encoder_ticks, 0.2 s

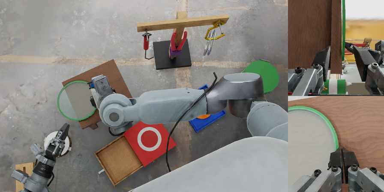R joints -31 76 -46 91 92 -13 69, 437 80 180, 49 12 -86, 4 -99 -12, 3. L joints 51 -43 46 -49 -125 14 75, 367 238 168, 67 -74 -1, 1 -1 100, 35. Camera 123 30 1200, 22 -10 -97, -40 -92 0
1700,2907,1528,3086,3092,1904,2834,3,2632,1560,2573,1493,628,2210,2896,35

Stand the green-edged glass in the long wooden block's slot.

1700,2907,1528,3086,3092,1904,2834,3,2617,1550,2570,1490,627,2214,2882,22
